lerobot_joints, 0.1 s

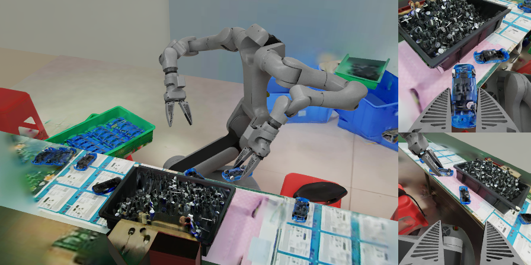R joints -45 -60 -37 -139 35 -48 51, 389 48 161, 7 74 -67, 98 8 19, 93. L joints 159 19 -75 -168 -97 63 26, 236 378 84, 59 7 -80, 9 -100 -2, 59. Camera 837 1549 1178, -28 -78 -56, -94 34 0
{"right_j1.pos": -45.3, "right_j2.pos": -60.0, "right_j3.pos": -37.0, "right_j4.pos": -138.7, "right_j5.pos": 35.3, "right_j6.pos": -48.2, "right_j7.pos": 51.2, "right_grip.pos": 77, "left_j1.pos": 158.9, "left_j2.pos": 18.6, "left_j3.pos": -74.7, "left_j4.pos": -167.7, "left_j5.pos": -96.6, "left_j6.pos": 63.4, "left_j7.pos": 25.7, "left_grip.pos": 49}

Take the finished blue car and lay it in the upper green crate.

{"right_j1.pos": -41.6, "right_j2.pos": -55.0, "right_j3.pos": -42.9, "right_j4.pos": -143.6, "right_j5.pos": 30.0, "right_j6.pos": -51.7, "right_j7.pos": 49.2, "right_grip.pos": 78, "left_j1.pos": 155.8, "left_j2.pos": 29.0, "left_j3.pos": -77.2, "left_j4.pos": -167.8, "left_j5.pos": -88.4, "left_j6.pos": 66.5, "left_j7.pos": 11.3, "left_grip.pos": 40}
